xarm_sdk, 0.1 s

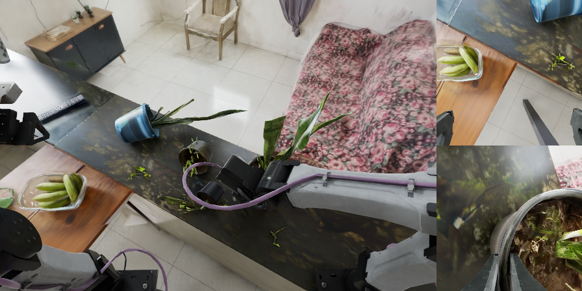R 242 -55 109, 53 -2 -85, 56 -74 37, 9. L 271 480 309, 45 0 -89, 1 -100 0, 90. Camera -42 41 692, 59 0 -80, -1 -100 0
right.set_servo_cartesian([242.1, -55.2, 108.9, 156.5, -22.2, 46.3])
right.set_gripper_position(86)
left.set_servo_cartesian([271.1, 479.8, 309.5, -180.0, -27.0, 0.4])
left.set_gripper_position(850)

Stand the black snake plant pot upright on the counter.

right.set_servo_cartesian([265.0, -50.6, 107.9, 150.7, -26.1, 47.2])
right.set_gripper_position(0)
